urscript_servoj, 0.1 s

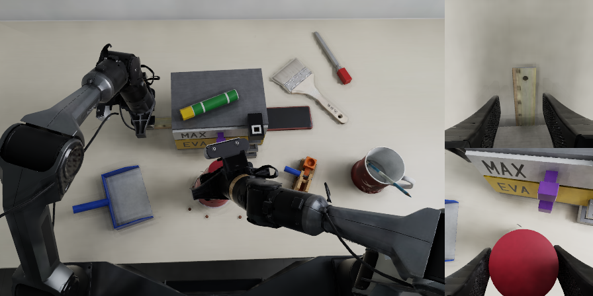R joints 62 90 -45 -35 26 76, 216 -18 121, 46 30 -84, 30 -94 -17, 65. L joints -18 127 -88 -7 57 -105, 395 157 51, 0 -7 -100, 100 3 0, 46. Camera -3 -2 848, 36 -3 -93, -3 -100 2
servoj([1.0760, 1.5751, -0.7936, -0.6152, 0.4503, 1.3218]) # right
rq_move(89) # right
servoj([-0.3134, 2.2101, -1.5321, -0.1234, 1.0031, -1.8407]) # left
rq_move(137) # left

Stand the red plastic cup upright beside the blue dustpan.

servoj([1.0273, 1.5796, -0.7870, -0.5097, 0.2822, 1.3711]) # right
rq_move(95) # right
servoj([-0.3041, 2.0915, -1.5308, -0.1137, 1.0801, -1.8368]) # left
rq_move(127) # left
